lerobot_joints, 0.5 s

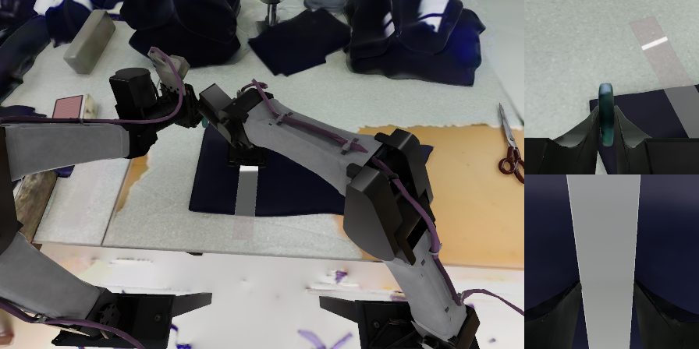R joints 48 140 122 -58 16 48, 359 52 33, 36 -2 -93, -4 -100 0, 49. L joints -8 109 58 26 20 -1, 493 181 94, 80 -46 -39, -43 -89 15, 12. Camera 69 1 568, 43 2 -90, 3 -100 -1
{"right_j1.pos": 47.7, "right_j2.pos": 139.7, "right_j3.pos": 122.1, "right_j4.pos": -58.3, "right_j5.pos": 16.1, "right_j6.pos": 48.0, "right_grip.pos": 57, "left_j1.pos": -8.3, "left_j2.pos": 109.1, "left_j3.pos": 58.4, "left_j4.pos": 26.5, "left_j5.pos": 19.7, "left_j6.pos": -0.8, "left_grip.pos": 14}

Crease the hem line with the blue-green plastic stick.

{"right_j1.pos": 48.9, "right_j2.pos": 141.4, "right_j3.pos": 125.2, "right_j4.pos": -59.3, "right_j5.pos": 19.1, "right_j6.pos": 49.5, "right_grip.pos": 8, "left_j1.pos": -8.3, "left_j2.pos": 109.1, "left_j3.pos": 58.5, "left_j4.pos": 26.3, "left_j5.pos": 19.7, "left_j6.pos": -0.4, "left_grip.pos": 0}
